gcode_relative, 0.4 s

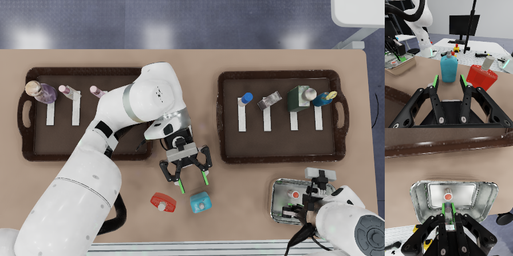R 313 -309 38, 1 0 -100, -9 -100 0, 21. L 383 -13 72, -91 -32 -26, -33 94 -1, 65. Camera 465 13 854, 10 -3 -99, 0 -100 3

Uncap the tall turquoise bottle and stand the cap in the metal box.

T1 G91 G1 X0.1 Y-0.4 Z-12.9 A0.0 B0.0 C0.0 S0.0
T2 G91 G1 X0.0 Y0.0 Z0.0 A0.0 B0.0 C0.0 S64.5
